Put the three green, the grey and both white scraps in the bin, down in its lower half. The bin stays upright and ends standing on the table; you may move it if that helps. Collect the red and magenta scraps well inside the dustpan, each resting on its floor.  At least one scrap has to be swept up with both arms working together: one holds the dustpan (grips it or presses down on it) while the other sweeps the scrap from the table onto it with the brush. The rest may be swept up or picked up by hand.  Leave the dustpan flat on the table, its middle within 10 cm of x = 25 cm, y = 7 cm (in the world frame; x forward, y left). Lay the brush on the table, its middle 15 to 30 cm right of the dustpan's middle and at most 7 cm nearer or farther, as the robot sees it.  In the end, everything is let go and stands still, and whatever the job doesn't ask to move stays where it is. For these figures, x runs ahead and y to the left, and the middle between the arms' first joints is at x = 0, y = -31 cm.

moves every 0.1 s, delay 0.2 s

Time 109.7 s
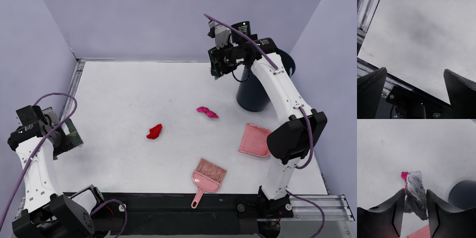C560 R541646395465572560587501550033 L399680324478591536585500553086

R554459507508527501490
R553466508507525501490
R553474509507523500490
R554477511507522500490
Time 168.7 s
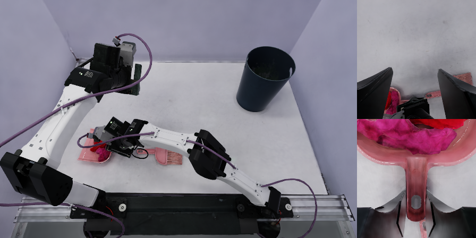C560 R441709334450586508518501598025 L457648374518568571597499476068

R507508500500501496490
R506508501500501496490
R504508501500501497490
R504508501500501497490
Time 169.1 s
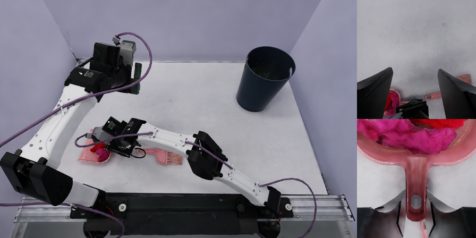C560 R442709334451587508518501598025 L457648375518567572597499476068

R504508501
R504508501
R503507501
R503507501
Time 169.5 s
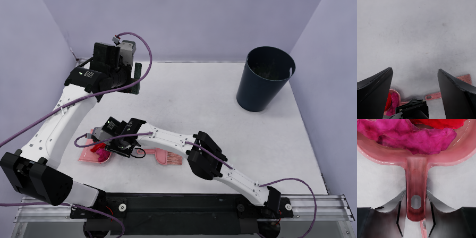C560 R442709334452587508518501598025 L457648375518567572597499476068

R503507501
R503507500
R503507501
R503507501500501498521
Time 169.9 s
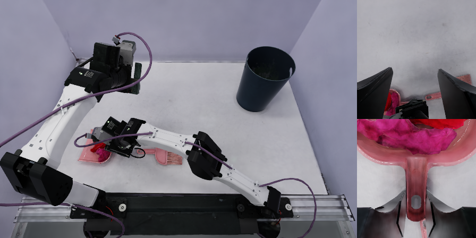C560 R442709334452587508518501598025 L457648375518567572597499476068

R503507501500501498521
R503507501500501498520
R500500500500500500500
R500500500
hold
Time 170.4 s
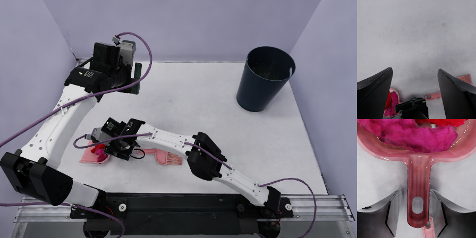C560 R442709333453588508518501598044 L457648375518567572597499476068

hold
R505486499
R510472498
R523456495
R534439492500502501500
R543435490501504503500
R538433493503505508500
R531437496505506512500
